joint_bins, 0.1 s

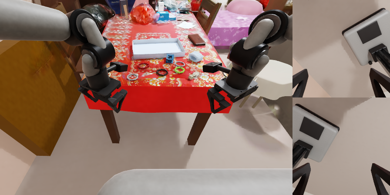R joints -97 55 -95 -105 116 64 19, 371 -190 142, 0 0 -100, 50 -87 0, 90. L joints -97 55 -94 -105 116 64 19, 373 189 145, 0 -1 -100, -50 -87 1, 89. Torso joints 487. Base. Camera 64 60 493, 70 0 -72, 0 -100 -1

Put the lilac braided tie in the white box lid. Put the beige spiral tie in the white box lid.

128 128 128 128 128 128 128 253 128 128 128 128 128 128 128 252 128 132 128 128
